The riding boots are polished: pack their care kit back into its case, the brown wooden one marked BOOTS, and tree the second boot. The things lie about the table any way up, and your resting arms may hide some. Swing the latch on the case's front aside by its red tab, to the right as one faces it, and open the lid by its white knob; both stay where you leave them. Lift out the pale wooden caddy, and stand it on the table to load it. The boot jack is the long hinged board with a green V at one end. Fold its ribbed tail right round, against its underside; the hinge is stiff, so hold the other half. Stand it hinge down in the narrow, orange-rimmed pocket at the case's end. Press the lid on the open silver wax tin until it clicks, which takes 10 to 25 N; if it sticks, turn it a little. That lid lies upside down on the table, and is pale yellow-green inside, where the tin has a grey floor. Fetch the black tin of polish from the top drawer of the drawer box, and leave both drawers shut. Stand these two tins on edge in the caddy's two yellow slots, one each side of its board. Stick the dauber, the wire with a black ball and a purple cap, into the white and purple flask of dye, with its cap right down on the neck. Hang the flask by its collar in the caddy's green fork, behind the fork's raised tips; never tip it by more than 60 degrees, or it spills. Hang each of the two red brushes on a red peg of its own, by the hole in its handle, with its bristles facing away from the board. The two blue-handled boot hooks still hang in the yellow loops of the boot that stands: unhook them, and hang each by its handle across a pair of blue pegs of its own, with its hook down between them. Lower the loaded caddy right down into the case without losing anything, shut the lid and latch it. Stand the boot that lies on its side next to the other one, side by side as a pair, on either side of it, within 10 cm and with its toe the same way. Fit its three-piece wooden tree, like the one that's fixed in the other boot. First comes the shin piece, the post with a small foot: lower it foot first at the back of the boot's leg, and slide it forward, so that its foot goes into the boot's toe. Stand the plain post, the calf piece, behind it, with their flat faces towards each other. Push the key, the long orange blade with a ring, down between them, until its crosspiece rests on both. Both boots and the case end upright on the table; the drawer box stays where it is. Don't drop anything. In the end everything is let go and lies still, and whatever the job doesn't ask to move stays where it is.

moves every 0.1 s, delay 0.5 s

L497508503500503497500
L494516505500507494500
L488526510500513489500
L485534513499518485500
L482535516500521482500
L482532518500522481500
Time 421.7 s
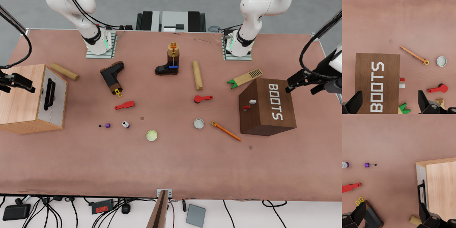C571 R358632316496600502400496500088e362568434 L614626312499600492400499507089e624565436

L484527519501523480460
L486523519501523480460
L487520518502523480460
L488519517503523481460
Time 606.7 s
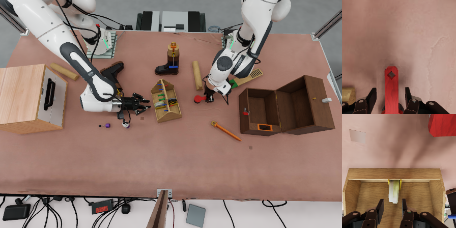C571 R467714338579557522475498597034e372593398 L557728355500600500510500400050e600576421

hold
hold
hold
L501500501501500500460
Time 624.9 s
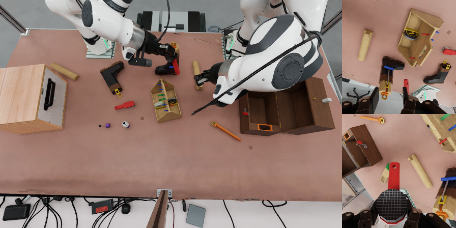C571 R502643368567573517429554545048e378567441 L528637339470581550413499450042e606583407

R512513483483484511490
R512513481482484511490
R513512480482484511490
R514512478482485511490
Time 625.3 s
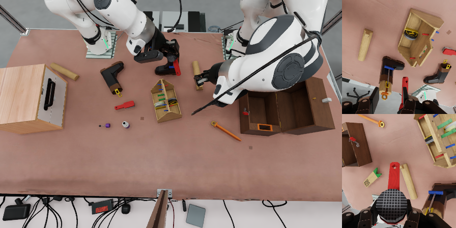C571 R504645369553584512416550522048e380568439 L528637339470581550413499450042e606583407

R515511476481485511490
R516510475481485511490
R517508475481485511490
R518508474480486511490
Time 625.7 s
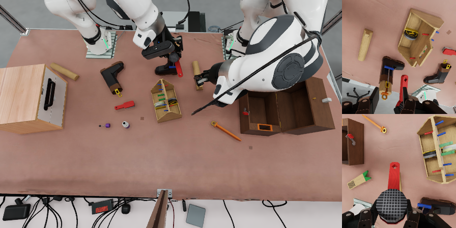C571 R506647368542591502409542499048e382569437 L528637339470581550413499450042e606583407

R519507474480487511490
R518507475482488510490
R516508477486490508490
R514509478489492507490
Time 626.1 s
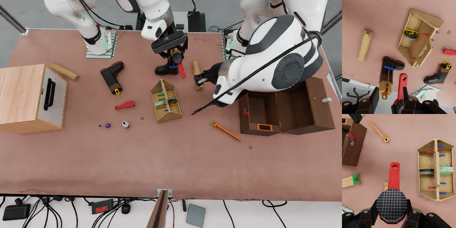C571 R508646366533594488407529478048e385570436 L528637339470581550413499450042e606583407

R512510477490493507490
R512511478490494507490
R511512479491495506490
R511512480491495506490
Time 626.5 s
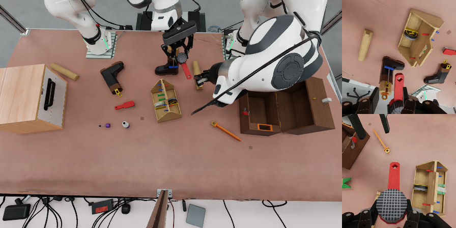C571 R513645363527592472409515461048e388572435 L528637339470581550413499450042e606583407

R511512480491495506490
R509512481494497504490
R507513482496498503490
R506513482498499503490
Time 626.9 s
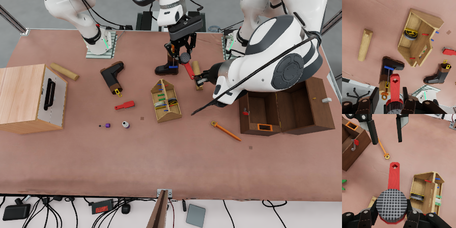C571 R515643361525590464412506454048e390573434 L528637338470581550413499450042e606583406

R505514482498499503490
R505514483
R505514483
R505514486
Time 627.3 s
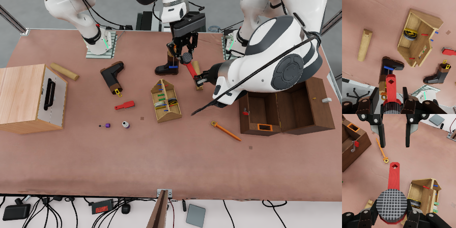C571 R517643361524588459413501450048e391573434 L528637338470581550413498450042e606583406

R504512490
R503509495
R500503499
R498499502
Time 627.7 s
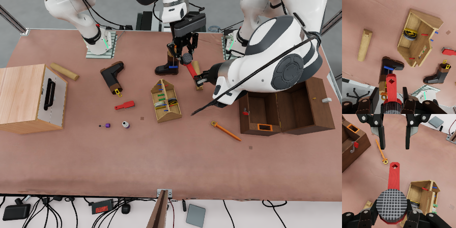C571 R517643359524587457414499450048e392574434 L528637338470581550413498450042e606583406

R496496503
R496496503
R495497502
R495498502
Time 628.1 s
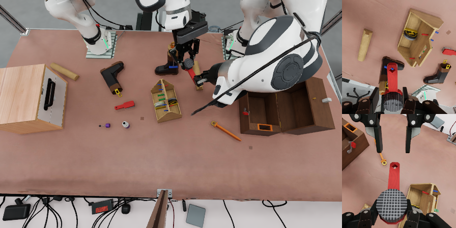C571 R519647356523588458414498449048e394576430 L528637338470581550413499450042e606583406

R495498501
R495498501
R495499501
R496500501
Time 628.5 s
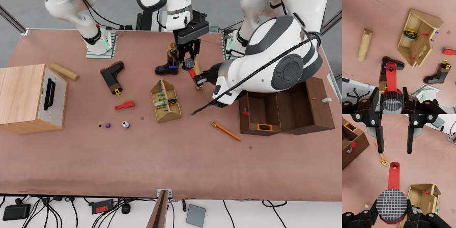C571 R520647356523588458414498449048e395576430 L528637338470581550413499450042e606583406

R496501501
R497502501
R497502501
R498502500
hold
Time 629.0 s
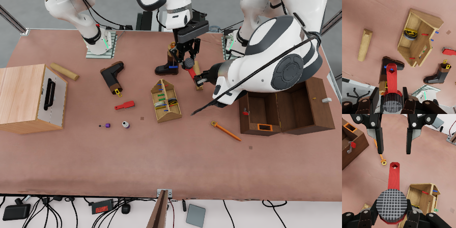C571 R519646356522588457414497449048e394576430 L528637338470581550413499450042e606583406

hold
hold
R502499501
R502500501
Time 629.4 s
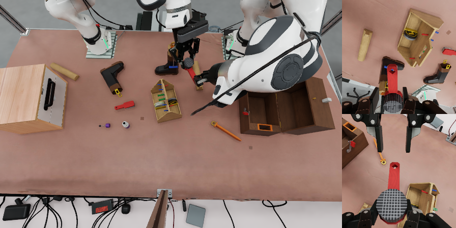C571 R519646356522588457414497449048e394576431 L528637338470581550413499450042e606583406

R502500501
R502500501
R502500501
hold
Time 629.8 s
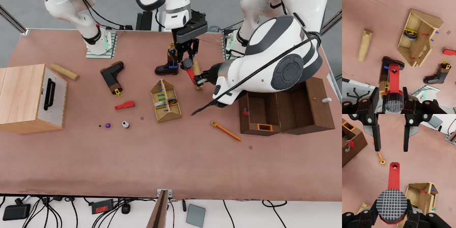C571 R518647356521588457414496450048e394576431 L528637338470581550413499450042e606583406

hold
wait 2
L497509505
L494518510
L491525514
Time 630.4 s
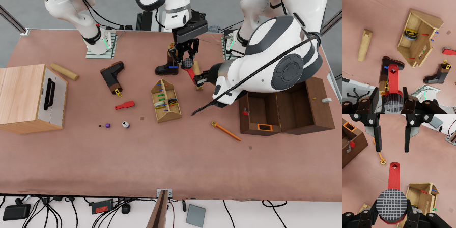C571 R518646356522588457414497449048e394575431 L528637338470581550413499450042e606583406

L490527516
L491524516
L494518515
L497512512497500502500
L498510510497500502500
L498509509497501503500
L498509508497501503500
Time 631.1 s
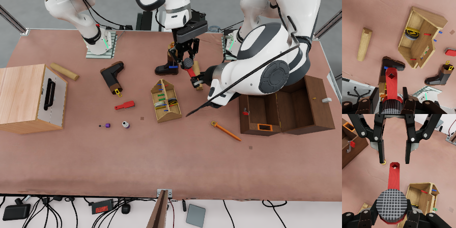C571 R518646356522588457414497449048e394575431 L526643341471580552413501450042e605583407

L497510508498501503500
L496510508498500502500
L497508507498500502500
L497506506498500503500
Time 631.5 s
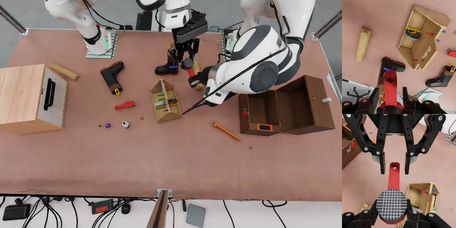C571 R518646356522588457414497449048e394575431 L524647343471581552414501450042e605581409

L498503505498500503500
L499501504498500503500
L499501503498501503500
L498501503498501503500
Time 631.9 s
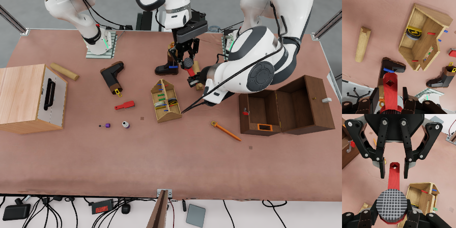C571 R518646356522588457414497449048e394575431 L524649345471581552414501450042e605581410

L499501503498500503500
L499500503
L499499503
L499498502
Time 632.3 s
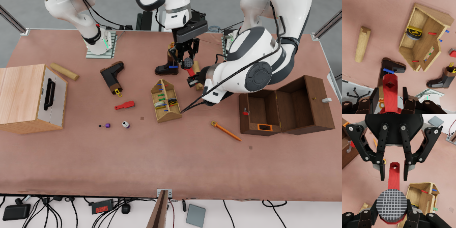C571 R518646356522588457414497449048e394575431 L524650345471581552414501450042e605580410

L498498500
L497499499
L497499498
L498500498
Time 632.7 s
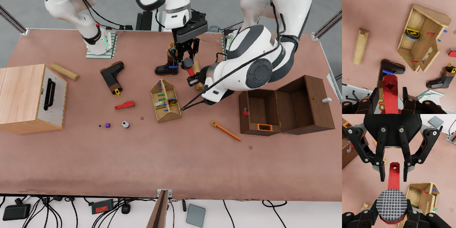C571 R518646356522588457414497449048e394575431 L524651346470582549413499450042e606579412

L499500498
L499501498
hold
hold
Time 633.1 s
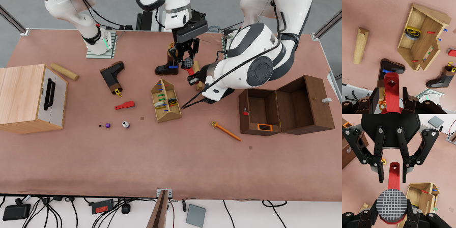C571 R518646356522588457414497449048e394575431 L524650347470582549413498450042e606578413

hold
L499501499501501500460
L499501499501501500460
L499500499500500500460
L499499499500500499475
L500499499500500499478
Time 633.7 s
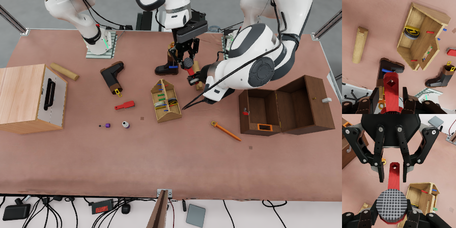C571 R518646356522588457414497449048e394575431 L524650346469581549414497450042e606578413

L500499499500500499478
L500499499500500499478
hold
hold
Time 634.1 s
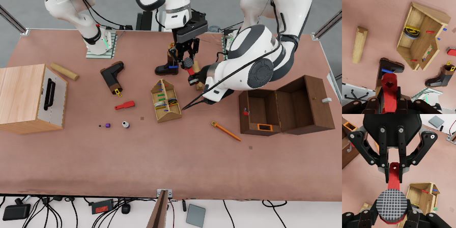C571 R518647357522588458414497449048e394575431 L523651346469581550414497450022e606578413

hold
hold
hold
hold
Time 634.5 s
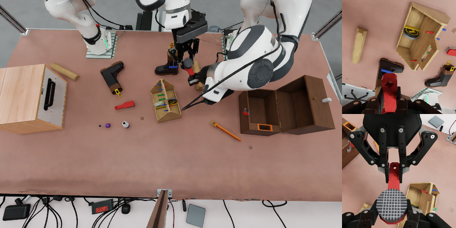C571 R518647356522588457414497449048e394575431 L523651346469581550414497450022e606578412

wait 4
R501501500500501500520
R501501500500501500520
R500501500500501500520
R500501500500501500514
L502502500
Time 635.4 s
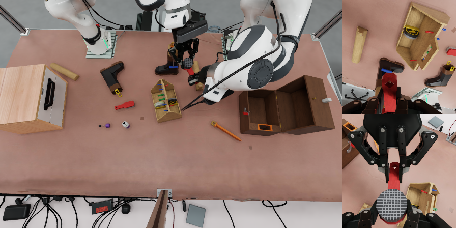C571 R518646356522588457414497449048e394575431 L523650346469581550413497450022e606579412

L502503500
L502502500
L501502500
L501502500
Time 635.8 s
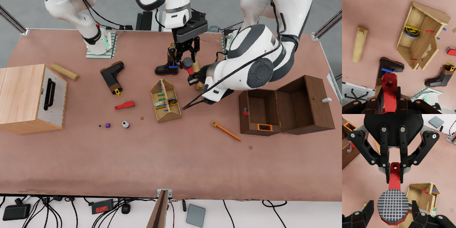C571 R518646356523588457414497449066e394575431 L523650346469581550414498449022e606579412

L501502500
L501502500
hold
hold
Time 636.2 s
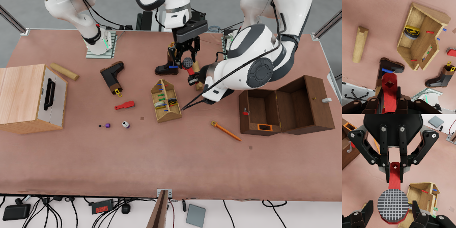C571 R519646357523588457414498450068e394575431 L523650346469581550414498450022e606579412

hold
hold
hold
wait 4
R498489504
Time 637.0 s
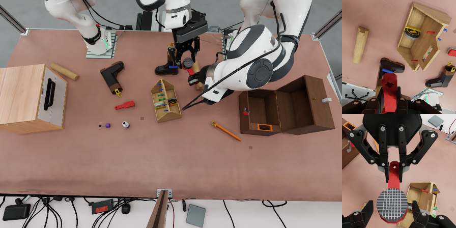C571 R518647357522588458414498450068e394575431 L523650346470581550413499450022e606579412

R495478510
R491465516
R487455522
R486455524
R474463524503499501500 L499489500499501502490
R463473521504498501500 L499478500498503503490
R462484516504497501500 L499475500498503503490
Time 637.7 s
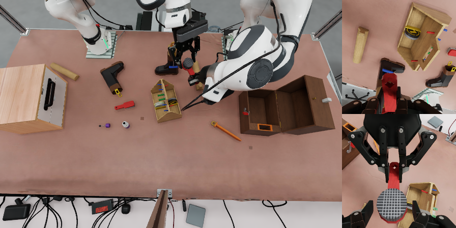C571 R518646357522588457414497450068e394575431 L523650346470581550413498450022e606579412

R452494512503498502500 L499462500496504505490
R447500510503498502500 L499454502496506507490
R442503510504498502500 L499446502495507508490
R454502508502498501500 L500456503497505507490
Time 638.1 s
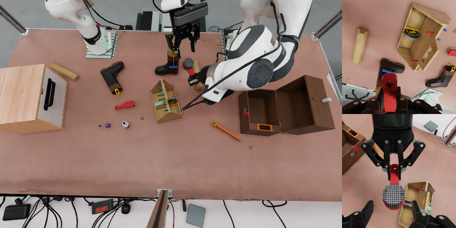C571 R516634361522587455413497452068e391572436 L523650346469581550413498450022e606579412

R452501507502498501500 L499457503497506508490
R451501508502498500500 L499457502496508510490
R447501508503498500500 L498453502495509512490
R455500506 L497460503497507510490
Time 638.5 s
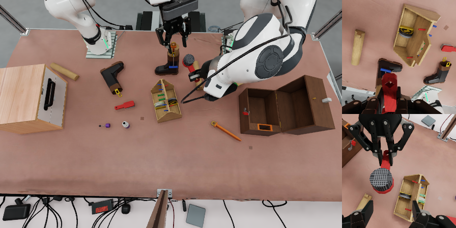C571 R507630364521589459413498451068e385568443 L523643345468583546412492454022e606577414

R454500506502498500500 L497461503497507510490
R452501507503498500500 L496463504496508511490
R447502508504498501500 L495462503495510513490
R455501507503498501500 L496468504497508511490
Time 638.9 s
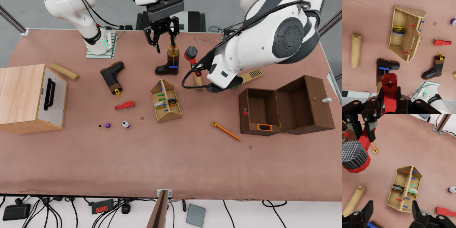C571 R493631365518591463413497451068e379565452 L523631344466584541409482462022e608575417

R453501508504499501500 L497470503496508511490
R452501510504498501500 L497471503495508511490
R446502511505498501500 L496470503494509512490
R455501510504498501500 L495475502496507510490
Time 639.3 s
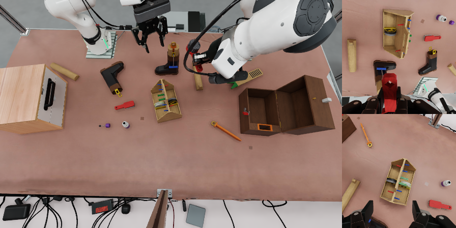C571 R481631366517592466413497450068e374564460 L522621343462585537409472471022e609574418

R454501511504499501500 L494476501495507510490
R453501512504498501500 L493478500494508511490
R449502512505498501500 L492477499492509512490
R458501510504498500500 L494480500494507511490
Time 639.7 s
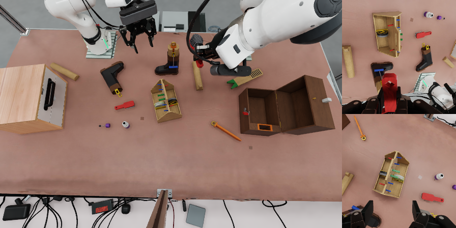C571 R470632366515594469413497450068e369564465 L522615343459584534409463482022e610573420

R457501511504498499500 L495481501494506511490
R456501512504498499500 L495483501493507511490
R450502512505498499500 L495484502491508511490
R459501511503498499500 L496488504494506509490
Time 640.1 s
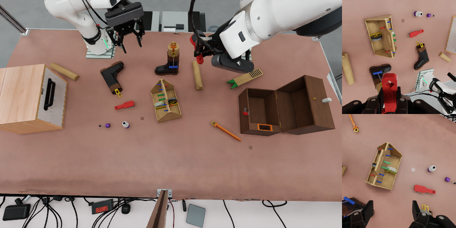C571 R457632367512595473413496450068e365564471 L522610342456584531411456493022e611572422

R458501511503498499500 L496489505494506509490
R457501512503498499500 L496490504493507510490
R452502513504498499500 L495491503491509511490
R461501511503498498500 L496492504493506509490
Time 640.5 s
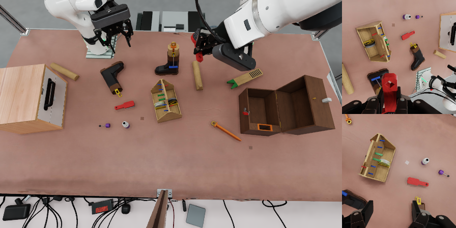C571 R447633367510597476413497450068e362565475 L521606341452583527414450503022e611571423

R460501512502498498500 L496494504492507510490
R459501512501498497500 L495494503490508511490
R460502512501498498500 L496495503490508510490
R462501512501498497500 L496498503488510511490
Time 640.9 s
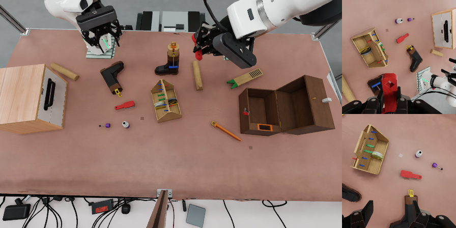C571 R433633368508598480413496450068e358566480 L520604340449583522418445517022e612570426

R465501511500498498500 L495501503485511511490
R476501510500498498500 L495506502482512512490
R485501509499498498500 L495510503481513512490
R491501508499497498500 L496515504480513512490
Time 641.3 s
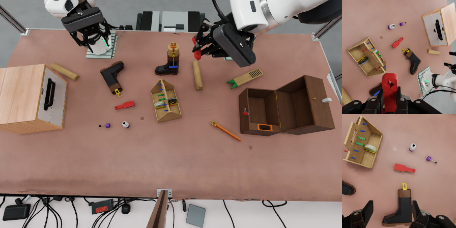C571 R423633369507598482413497450068e356567483 L519603339445582518423442528022e613569429

R494500507499497498500 L496519503480513511490
R495500506499497498500 L496525503479512510490
R495500506 L496529503479512509490
R496500506 L496535503479511509490
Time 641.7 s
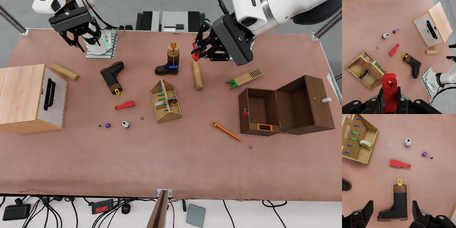C571 R413634370507598483413498451068e353569488 L518605337440579511434443550022e615567434

R499499505 L496539503479511508490
R501499503 L496529504485507507490
R503500501 L495530505487506506490
R503501499 L494530505487506506490
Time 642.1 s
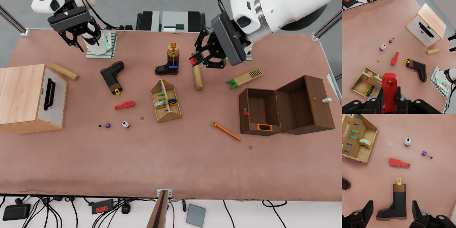C571 R412634370507598483413498450068e353569489 L517611335435576503446451568022e616565439

R503501497 L493533504486507506490
R502501497 L493537503487506505490
R502500496 L493539503488505505490
R502500496 L491540501489505505490
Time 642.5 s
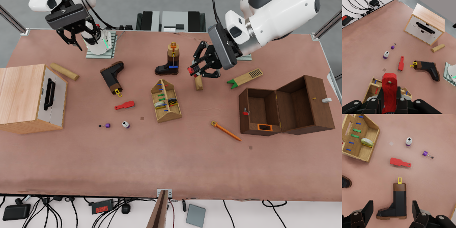C571 R410633372510598483414499448068e352571492 L516625334430572495459466585022e617564443

R501501497 L490530500492503504490
R501501498 L489532498493503504490
R501501498 L487534496493503504490
R501501498 L487539496493503505490
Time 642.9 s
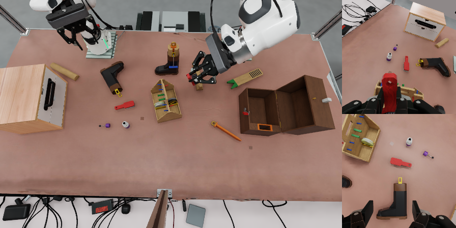C571 R411634373510598482414499448068e352571493 L516636334428569490466477591022e617564444

R501501498 L487533496495502504490
R501501498 L487535496496502504490
R501501498 L486535495496501504490
L486539495495501504490
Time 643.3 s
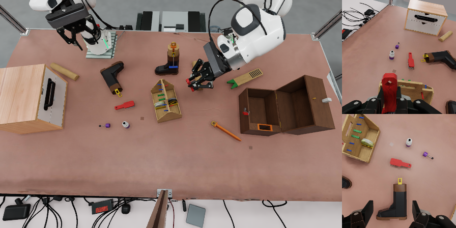C571 R411633372510598482414499448068e352571493 L517649335427566486471489595022e615565442

L487532496497501504490
R501498500 L486534496498501503490
R500497500 L486535495499500504490
R500497500 L486539494499499504490
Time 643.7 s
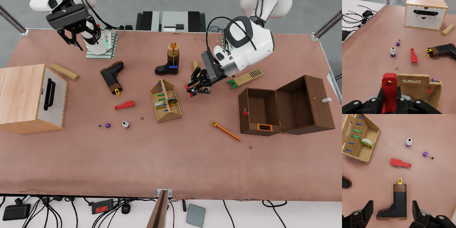C571 R411634372510598482414499448068e353571492 L517661334426565483475496597022e613566438

R500497500 L485531494500499504490
R500498500 L485533494500499504490
L484534492501498504490
L483537491500498505490
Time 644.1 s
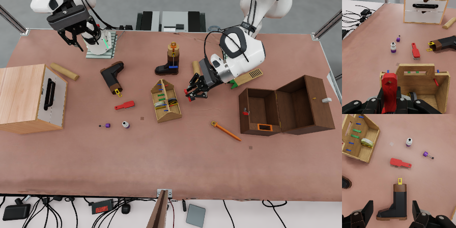C571 R411634372510598482414499448068e353571492 L517672334425564482477500597022e611568432

L482531491501498504490
L478528489501498504490
L476522487501498504490
L474518487501498505490
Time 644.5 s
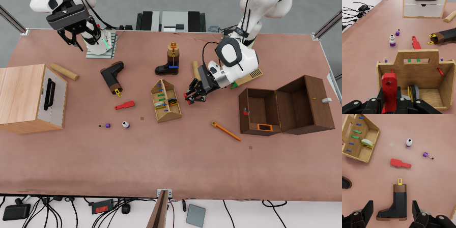C571 R411634372510598482414499448068e353571492 L518686335425564482478502598022e608571425

L475516488501497505490
L477513488501497505490
L476508489501497504490
L476503489501497504490
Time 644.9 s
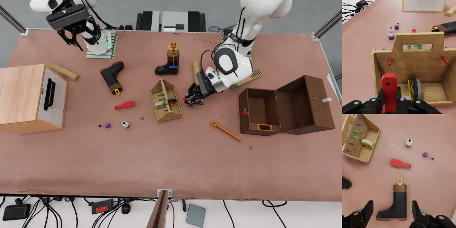C571 R411634372510598482414499448068e353571492 L517697335425564482479502598022e606575418

L475500488500497504490
L475498489500497505490
L475499489501497505490
L477499490501497504490
